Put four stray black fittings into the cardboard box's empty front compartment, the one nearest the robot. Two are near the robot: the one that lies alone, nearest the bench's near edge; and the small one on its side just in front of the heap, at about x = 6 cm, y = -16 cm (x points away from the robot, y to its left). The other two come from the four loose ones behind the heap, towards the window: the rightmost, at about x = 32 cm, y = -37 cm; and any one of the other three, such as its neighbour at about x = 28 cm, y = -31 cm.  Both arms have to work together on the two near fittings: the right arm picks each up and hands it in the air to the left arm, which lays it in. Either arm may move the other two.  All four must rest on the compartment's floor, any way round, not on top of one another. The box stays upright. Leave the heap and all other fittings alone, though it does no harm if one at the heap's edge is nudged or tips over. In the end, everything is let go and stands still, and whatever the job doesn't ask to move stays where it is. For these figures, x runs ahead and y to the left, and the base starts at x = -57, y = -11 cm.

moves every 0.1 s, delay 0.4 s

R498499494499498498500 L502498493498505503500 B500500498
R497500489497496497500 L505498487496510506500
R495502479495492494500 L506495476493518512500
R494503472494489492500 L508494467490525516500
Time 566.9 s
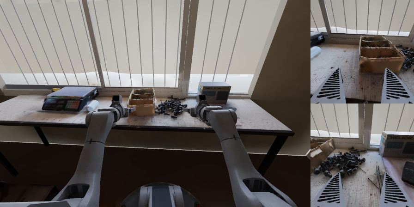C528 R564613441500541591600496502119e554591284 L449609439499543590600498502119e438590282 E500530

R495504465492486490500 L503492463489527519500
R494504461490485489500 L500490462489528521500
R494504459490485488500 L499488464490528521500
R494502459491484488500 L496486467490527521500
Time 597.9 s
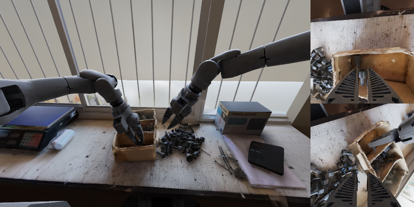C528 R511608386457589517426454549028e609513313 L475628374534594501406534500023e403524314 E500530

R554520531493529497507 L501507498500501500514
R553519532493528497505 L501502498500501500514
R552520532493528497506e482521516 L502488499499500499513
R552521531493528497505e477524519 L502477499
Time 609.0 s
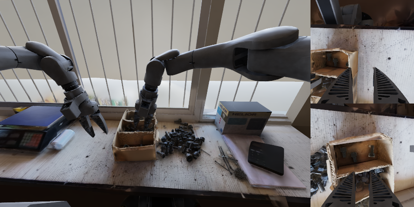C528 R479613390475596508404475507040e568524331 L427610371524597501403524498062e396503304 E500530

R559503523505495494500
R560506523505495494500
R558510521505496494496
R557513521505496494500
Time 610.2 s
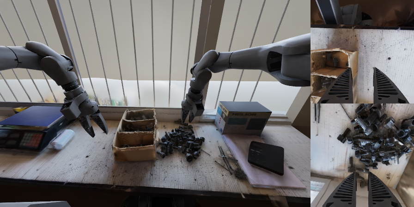C528 R547625417498597525402502483034e588527327 L427610371524597501403524498062e396503304 E500530

hold
hold
R501499502
R501499502
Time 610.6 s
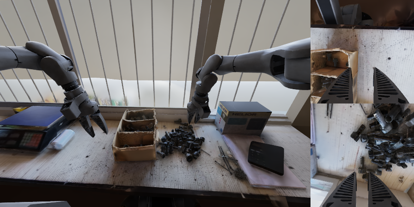C528 R555628419501596527402506481034e590529326 L427610371524597501403524498062e396503304 E500530

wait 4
R501509496
R502520492500501501500
R503529495
R503532501
R500524502
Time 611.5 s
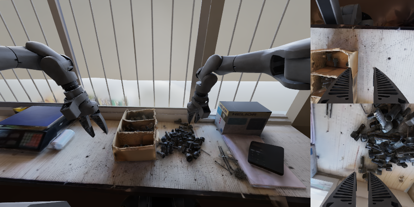C528 R555628420501596528402506481034e590530326 L427610371524597501403524498062e396503304 E500530

R498515501
R499509501
R499508501
R499505501
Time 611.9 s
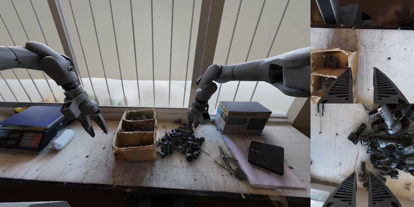C528 R557638419500596528402505482034e591534325 L427610371524597501403524498062e396503304 E500530

R499502500
hold
hold
R500500499500500500466
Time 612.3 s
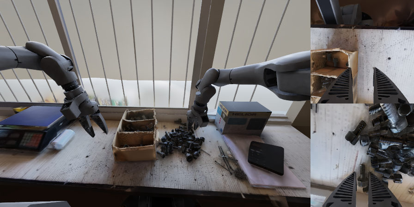C528 R556642420500596528402505482034e589536326 L427610371524597501403524498062e396503304 E500530

R500500499500500500466
R500500500500500500475
R500500500499500500475
R500500499499500500475
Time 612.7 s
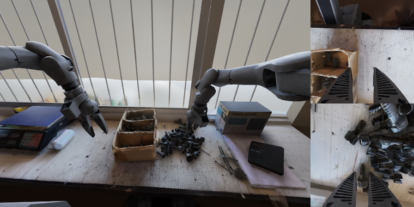C528 R556642420500596528402505482030e589537326 L427610371524597501403524498062e396503304 E500530

R499487494
R500474491
R485460487500502502490
R468454483499503504490
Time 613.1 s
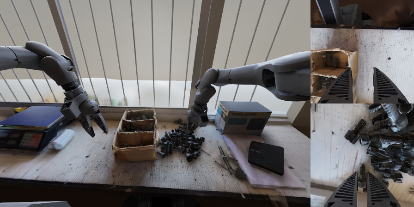C528 R556642420500596528402505482026e589536326 L427610371524597501403524498062e396503304 E500530

R455458483499504505490
R450463484499504506490
R446466482499504506490
R446467482499505506490
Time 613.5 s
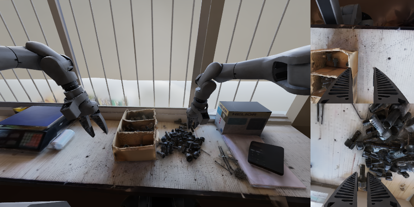C528 R552633414500597525401504483026e592531325 L427610371524597501403524498062e396503304 E500530

R443471482498505506490
R441475481498504506490
R439482479499504506490e486497506
R438487478499504507490
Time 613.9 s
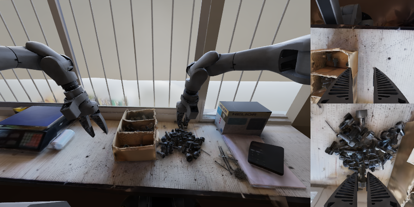C528 R532620404494597522401496490026e593526325 L427610371524597501403524498062e396503304 E500530

R438496475497504507490
R438501475497504506490
R437503475497504506487
R436504474497504506488e471499508
